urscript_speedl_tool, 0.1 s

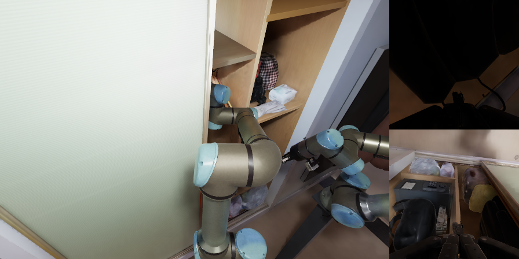R 422 833 669, -26 88 39, -83 0 -56, 0. L -128 555 913, -80 18 57, -56 -56 -61, 0. Camera 2063, 0 69 73, 100 0 0

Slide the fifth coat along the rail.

speedl(in_tool([0.000, 0.000, 0.000, 0.00, 0.00, 0.00]), a=5) # right
rq_move(255) # right
speedl(in_tool([-0.030, -0.049, -0.022, 0.25, -0.14, 0.07]), a=5) # left
rq_move(255) # left
